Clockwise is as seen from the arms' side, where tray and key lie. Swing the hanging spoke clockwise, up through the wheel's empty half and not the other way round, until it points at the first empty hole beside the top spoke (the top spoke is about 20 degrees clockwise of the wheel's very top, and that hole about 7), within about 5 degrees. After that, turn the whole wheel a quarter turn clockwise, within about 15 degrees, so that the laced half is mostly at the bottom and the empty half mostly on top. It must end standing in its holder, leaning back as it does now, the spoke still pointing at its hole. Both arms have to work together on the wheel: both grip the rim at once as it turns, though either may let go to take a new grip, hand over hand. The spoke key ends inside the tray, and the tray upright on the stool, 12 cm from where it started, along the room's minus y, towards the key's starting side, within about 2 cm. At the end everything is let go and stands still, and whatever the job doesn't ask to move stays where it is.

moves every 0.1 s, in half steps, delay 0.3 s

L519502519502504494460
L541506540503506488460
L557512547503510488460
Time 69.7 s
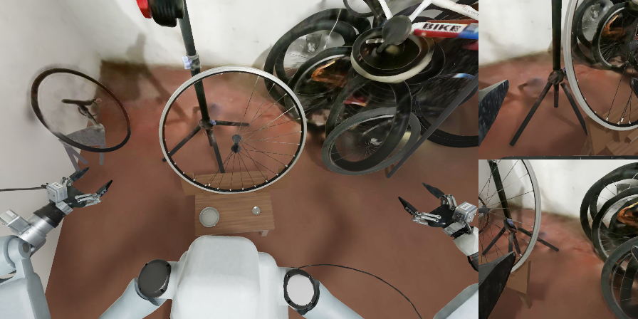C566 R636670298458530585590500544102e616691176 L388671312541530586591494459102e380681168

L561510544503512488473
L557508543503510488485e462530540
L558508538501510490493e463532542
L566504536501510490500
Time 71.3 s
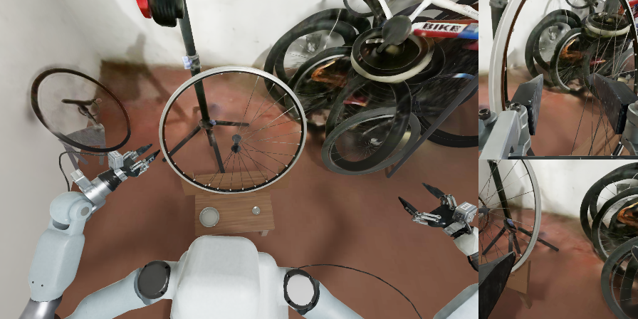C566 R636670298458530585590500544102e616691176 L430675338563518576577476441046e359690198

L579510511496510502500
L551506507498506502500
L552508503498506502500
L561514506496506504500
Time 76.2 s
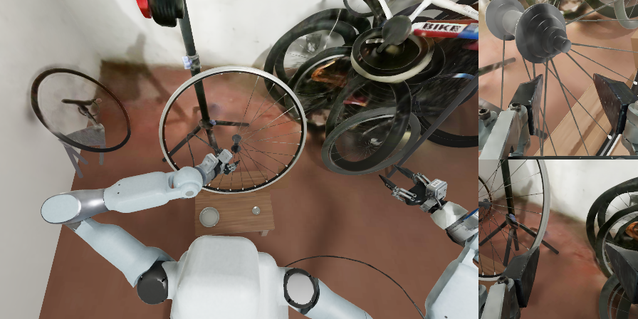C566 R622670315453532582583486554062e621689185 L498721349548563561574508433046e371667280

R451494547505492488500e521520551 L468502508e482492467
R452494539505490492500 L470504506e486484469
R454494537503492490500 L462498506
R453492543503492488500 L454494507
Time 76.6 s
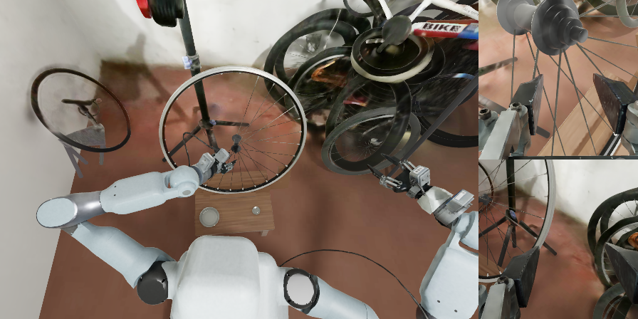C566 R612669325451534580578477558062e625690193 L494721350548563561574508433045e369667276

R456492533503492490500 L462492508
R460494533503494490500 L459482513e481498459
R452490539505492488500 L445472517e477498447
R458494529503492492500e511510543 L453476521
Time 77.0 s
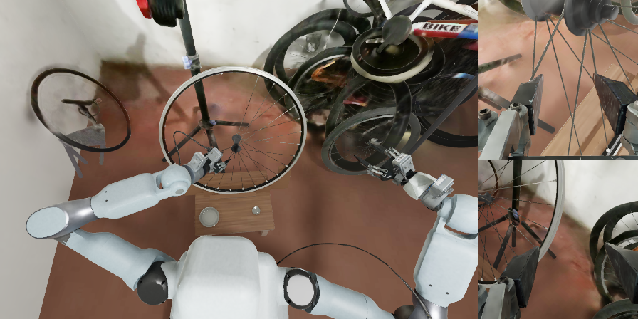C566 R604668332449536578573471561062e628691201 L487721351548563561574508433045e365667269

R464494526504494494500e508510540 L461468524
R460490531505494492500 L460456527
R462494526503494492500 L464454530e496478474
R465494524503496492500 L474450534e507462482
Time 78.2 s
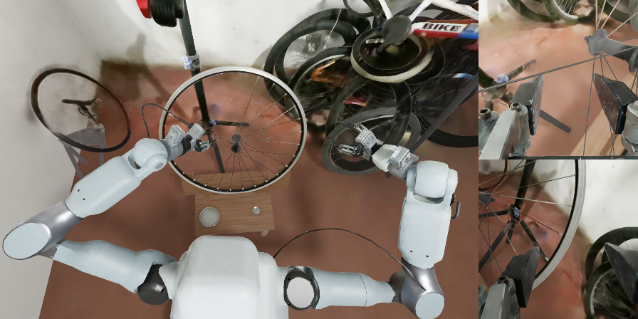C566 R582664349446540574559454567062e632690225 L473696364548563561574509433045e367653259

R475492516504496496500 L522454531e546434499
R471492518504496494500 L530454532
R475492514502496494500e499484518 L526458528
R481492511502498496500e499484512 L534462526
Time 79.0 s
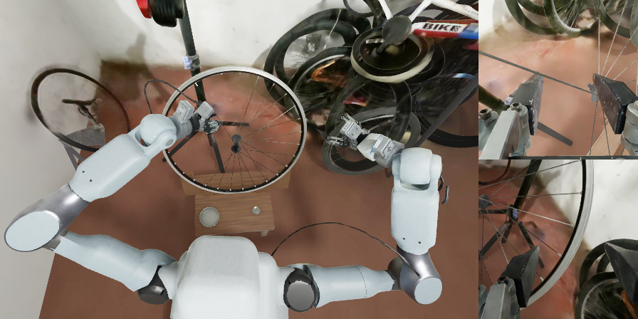C566 R572661356446541574551447567062e631687235 L487680374549563560574507433045e383634264

R485498509 L545484513e556462501
R490498507500498498500 L537488510e556460493
R492498506 L525492510
R494498506502498498500 L521494509
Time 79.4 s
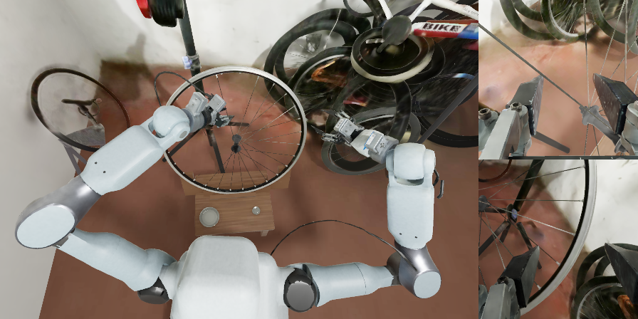C566 R568660358446542573549444567062e631686238 L496677377548563561574508433045e394625265

R496498504 L520496507e536478492
R496500504 L518496503e537474488
R498500504 L506496504
R498500504 L504496506
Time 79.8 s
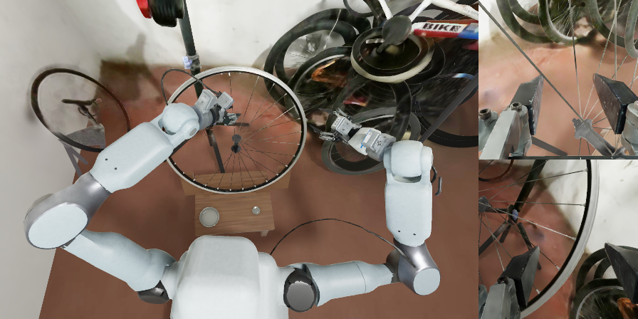C566 R567660359446542573547443568062e631685240 L501676378548563561574508433045e402620265

R498500504e500490496 L508498503e527484490
R498500504e500488496 L512498503e533480488
R498498502500500498500 L508496503
L506496504
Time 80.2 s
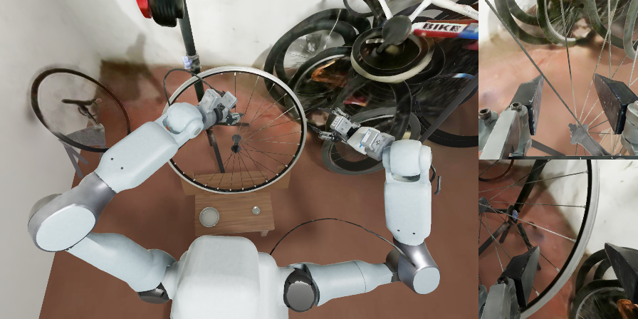C566 R566660360446542573547443568062e631685240 L503676379548563561574508433045e407617263

L504496504
L502496504e510494495
L500498502e508494494
hold
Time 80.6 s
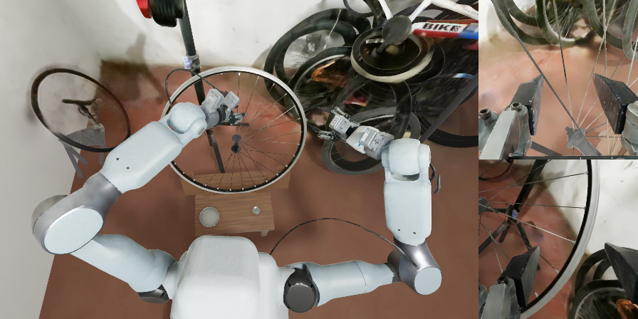C566 R566659360446542573546443568062e631683240 L505675379548563561574509433045e411615262

hold
hold
hold
R477494513504496496500 L487490491502500500506
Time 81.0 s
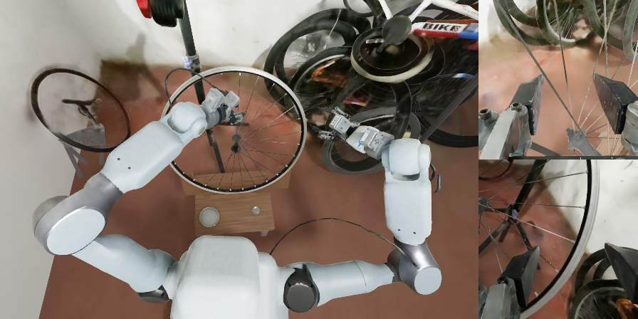C566 R566659360446542573546443568062e630683241 L505675379548563561574509434045e411615261

R455488525507494490500 L475480482502500500506
R442484530507492488500 L462480474504498500515
R440480532507490488500 L454488473508496498513e472494444
R450484527507492490500 L458496475508496498508e481492447
R449484525507494490500 L450506475510494499500
R444482530507494488500 L440508476516492499500
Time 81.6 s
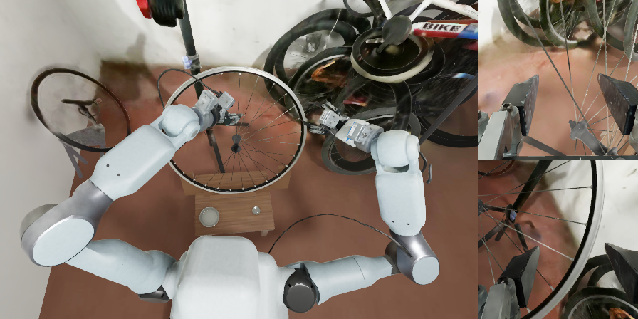C566 R555657366446543572538436567062e628679249 L498671375548560564575510435059e406615255

R438482528507492488500 L440512472516492497500
R442484528507492488500e476462536 L440518472518490497500
R442482528509492487500e474458534 L436522474520488497500
R437482526507492488500 L436528470520490497500e433540458
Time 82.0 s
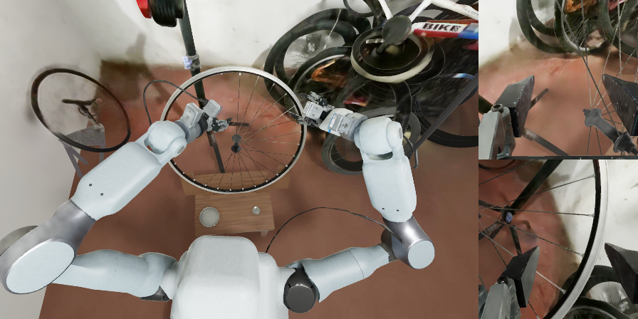C566 R544654371446545571528430566062e624673258 L487671371545552573579515440061e398616244

R437484526507492488500 L434528472520490495500e430548464
R437484526509492487500 L436528476520490495500
R437484524509492487500 L436528476520490495500
R437484522507492488500 L435528478518488495500
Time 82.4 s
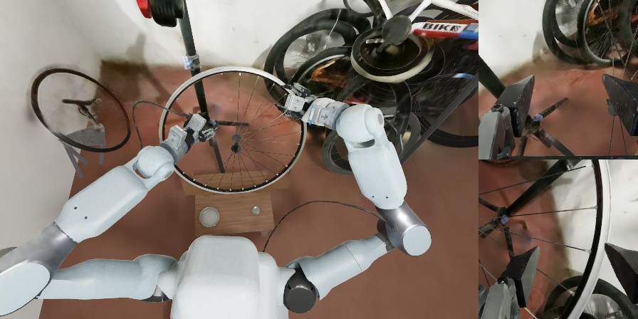C566 R531650377446546570518424563062e618666266 L473673367540537584584521451061e386623235

R437484522507492486500 L435530482518488495500
R437486522509492485500 L435530484520490495500e445564481
R435486520509494487500 L433534486520488495500e445568485
R435486520507494488500e455462525 L435532488520488493500
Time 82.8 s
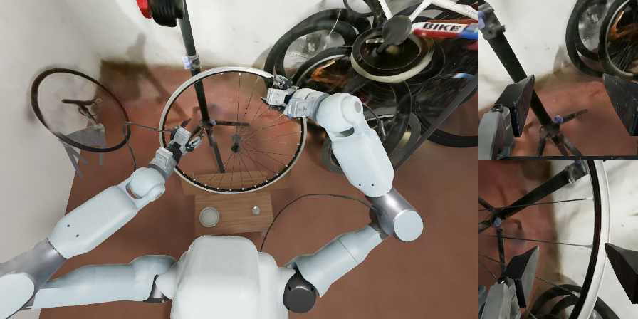C566 R518647382447547570506419559062e610660274 L459677364533522592589526462061e375633229

R433484518507492488500e451460525 L435532488518490495500
R463490512505496492500 L459524493508494498500
R467492512505496492500 L458524497510492495500
R453488515507494490500 L444520495520490495500
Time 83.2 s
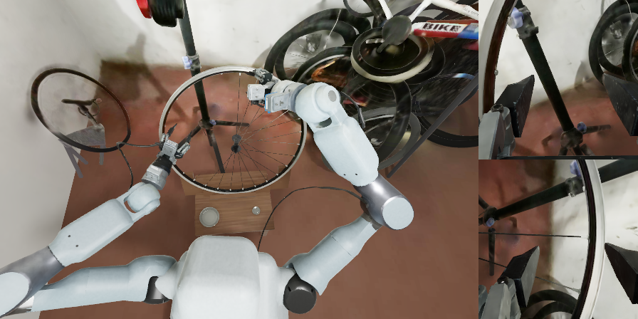C566 R504645386447549570495416554062e601653280 L445681362526505596592528473061e367643227

R439490512507494490500 L436536496516488495500
R463492510506496494500 L456530499508492498500
R473492510504496494500 L466524500508494498500
R475492510504498494500 L464516500510494497500
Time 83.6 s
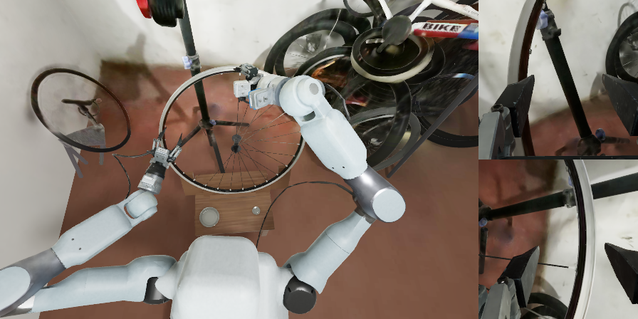C566 R495643388448549570487415550062e594649284 L434685361520493598594528483061e364648227

R470494504504498494500 L464520500506494496500
R476496505504498496500 L470514502506494498500e484532501
R482496505504498496500 L476512501506496500500e482536501
R488498505 L480506501504496498500
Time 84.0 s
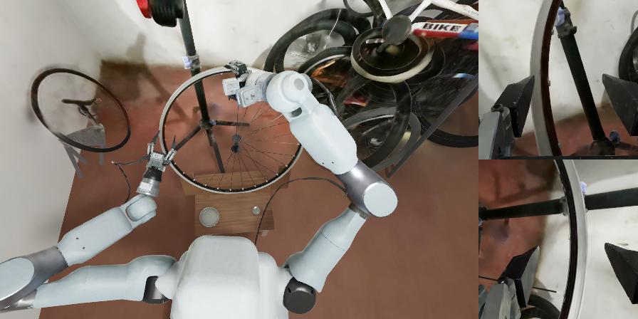C566 R489642390449550571482414548062e589646286 L428688361516486598596527488061e362652228

R488496503502498498500 L482504501504496498500
R488496503 L488504501
R488496503502498498500 L486508501504498500500
R488498503 L486506501e490524499
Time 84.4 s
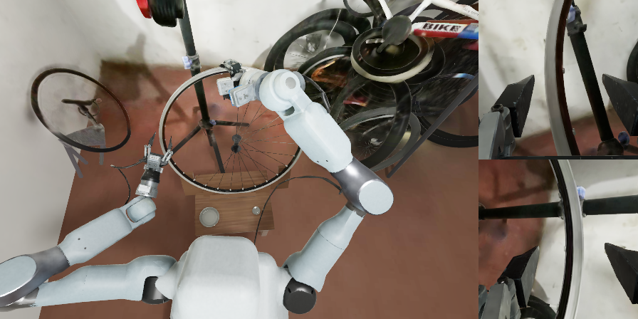C566 R486641391450550571479414546062e586645287 L425689361514482597596526491061e360657229

R488498503502498498500 L484508501502496500500e490526497
R494498500 L490500501
L496502500
hold
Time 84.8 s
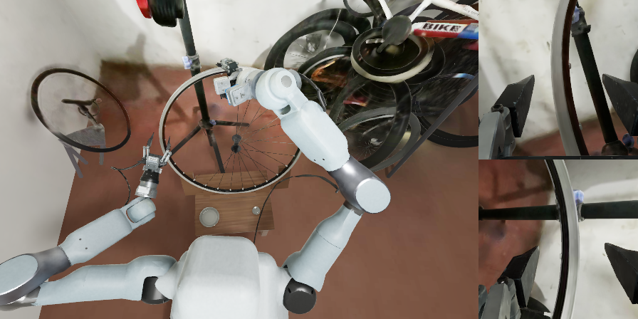C566 R484641391450550571478413545062e584644288 L422690361512480597596526493061e359659229

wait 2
R491510513500500500491 L499496518500500500491
R483520523500500500491 L502492534500500500491
R476530532500500500483 L503486544502500500484
R478526533500500500488 L503486544502500500489
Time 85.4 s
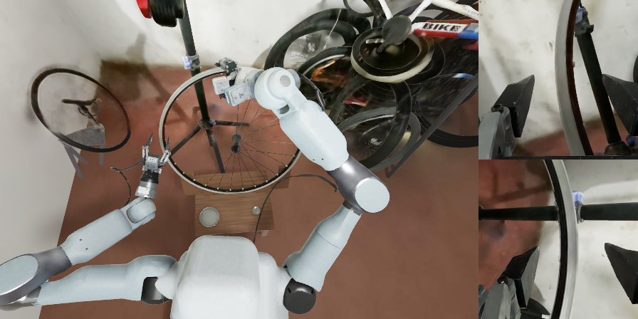C566 R483641392449549571477413544059e583644289 L422691362512480597596526494059e357663229

R482520525498500500492 L500490534502500498493
R485516521 L502490528
R487512519 L504492526
R489514517 L501492522
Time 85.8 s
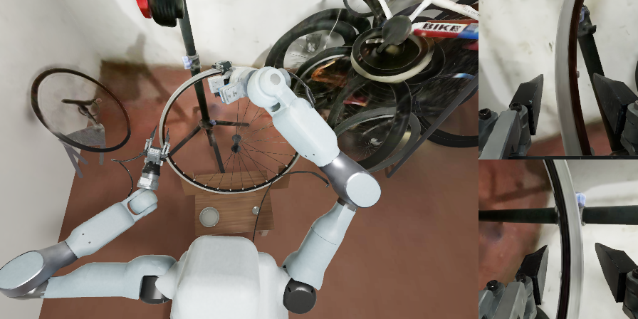C566 R479646397450550571477414545043e579645292 L423689370512480597596526494044e354675232

R491510515 L499494518
R493508512 L499494514
R495506508 L501496510
R495506508 L501496510
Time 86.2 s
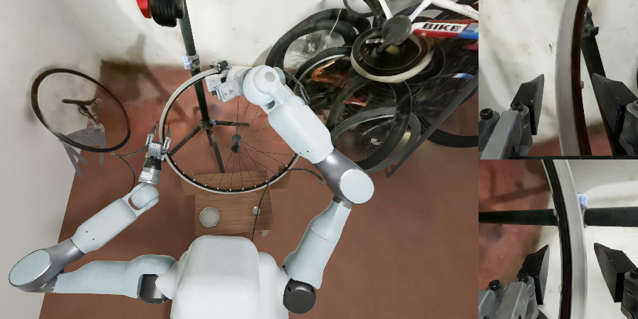C566 R477648400450550570477414545043e577646294 L423688374512480597596526493044e353685234

R493508508 L501496512e500540504
R493508510 L501492512
R495508508 L501494510
R496504506500500500460 L498496504500500500460
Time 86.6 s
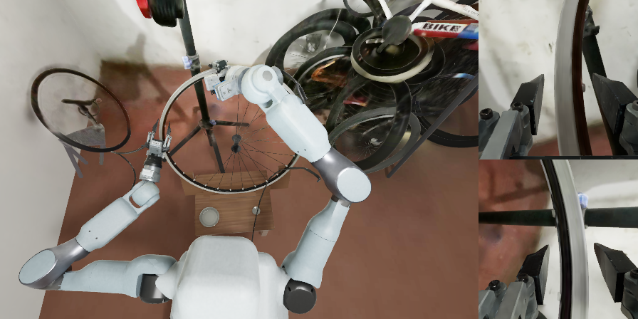C566 R475649402450550571477414545043e575646295 L424687377512480597596526494044e352694235

R498502502500500500460 L498498502500500500460
R500502500500500500469 L500498500500500502469e502512498
R500500500500500500479 L500500500500500500480e502514498
R500500502500500500479 L500498500500500500480
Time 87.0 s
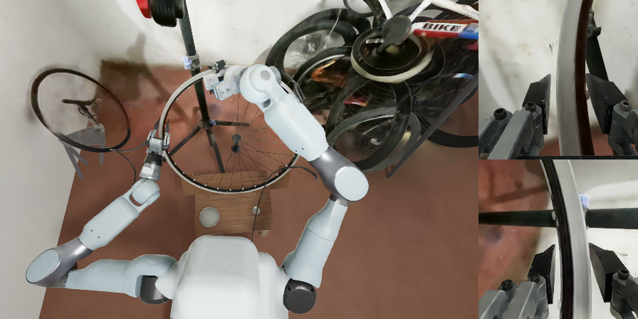C566 R475650403450550570477414545021e574647295 L424687378512480597596526493021e353698236

R498500500500500500479 L500498500500500500480
hold
hold
hold
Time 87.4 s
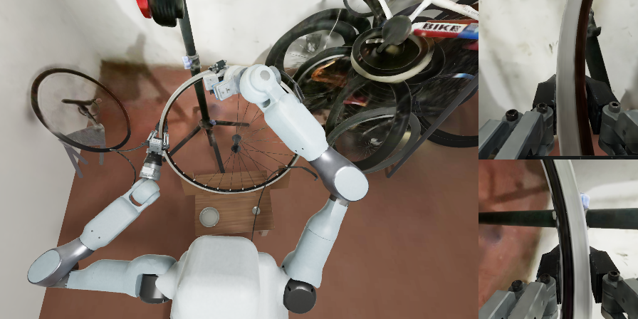C566 R475650403450550570477414545021e574647295 L424687378512480597596526494021e353699236

hold
R501488488504500502490 L501488490502500500490
R501474476506500502490 L501478482506500502490
R508466469506500502490 L505468480508500503490
R512462471506502504490 L507464484506502504490
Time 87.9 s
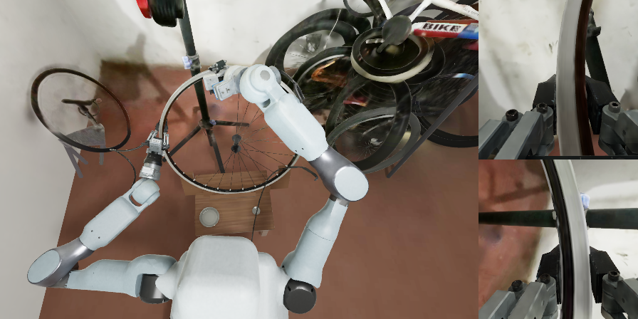C566 R474649402449549571477413544021e575646295 L424687378512480597596526494021e353696235

R521466479506504508490 L513462491504504506490
R527468486505504512490 L516460501503506510490
R540474496503504516490 L523456511501508514490
R548476501501506520490 L527450518501508518490
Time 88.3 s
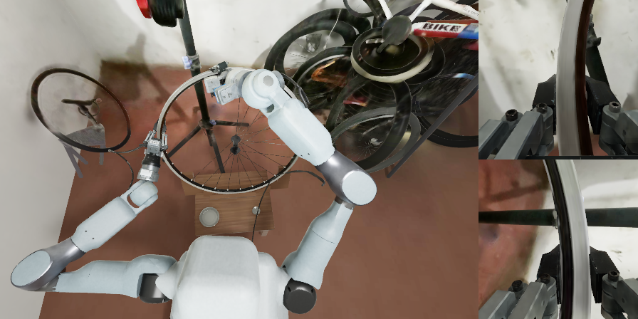C566 R478645398450546573480412542021e580646292 L424680375513477596595530494021e353686235

R556482503499508524490 L531444522501510518490
R562482502499510524490 L536442526499512520490
R566486502501510524490 L540442528499512522490
R564488502501510524490 L542446525501510522490
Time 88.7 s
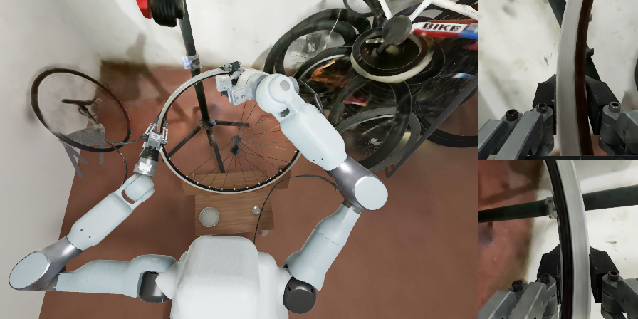C566 R488643398449540576493410543021e589651289 L430672378522480595591541488021e354680236

R566494500499510524490 L544448525501510524490
R566494498501510524490 L546450525499512524490e525438522
R566498496501510524490 L548450523499512522490e527444522
R564502496499510524490 L548452523499510520490
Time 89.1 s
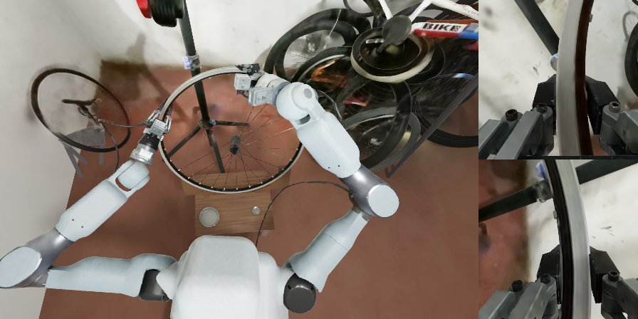C566 R502644399449533579512411544021e600659286 L439662384533485593581555480021e358662240

R566504494499510524490e546532461 L552454523501510522490
R566506492501510524490e545530457 L554454523501510522490
R564512492501512524490 L556460523499510522490
R562518490499512522490 L556462523499510522490
